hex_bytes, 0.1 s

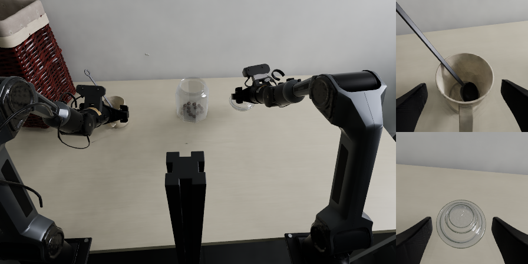R 193 561 689, -14 60 79, 98 -1 18, 79. L -285 562 595, 5 53 85, 100 0 -6, 100. Camera 651, 1 75 66, 100 -2 0

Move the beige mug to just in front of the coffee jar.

7FE7FF806800800800324801802855800800800000
